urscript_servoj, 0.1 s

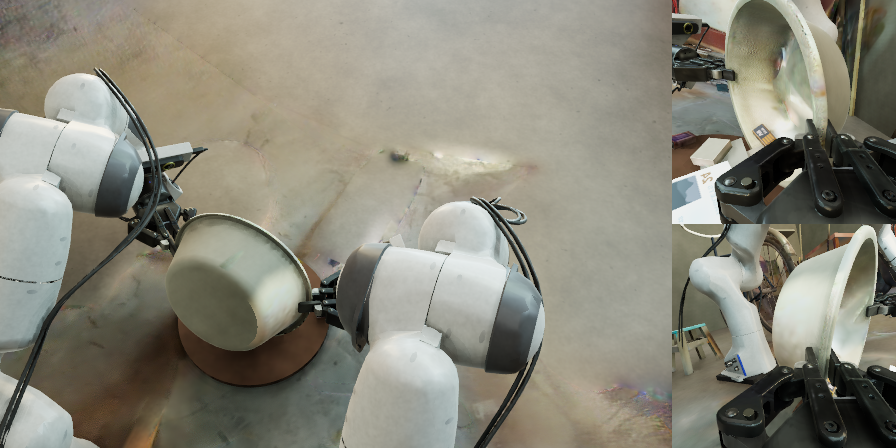R joints 9 42 -10 -114 67 66 32, 388 -4 165, -52 85 13, 81 53 -24, 15. L joints 0 51 27 -97 -47 48 -27, 392 246 167, -59 -81 5, -77 58 27, 12. Camera -73 -260 1145, 53 23 -82, 40 -92 0
servoj([0.1653, 0.7338, -0.1745, -1.9878, 1.1653, 1.1496, 0.5648]) # right
rq_move(212) # right
servoj([-0.0036, 0.8840, 0.4715, -1.6890, -0.8263, 0.8407, -0.4634]) # left
rq_move(221) # left

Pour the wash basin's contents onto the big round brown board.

servoj([0.1479, 0.7901, -0.1709, -1.9374, 1.2067, 1.1091, 0.7253]) # right
rq_move(254) # right
servoj([0.0265, 0.9601, 0.4604, -1.6069, -0.8813, 0.7760, -0.5897]) # left
rq_move(255) # left
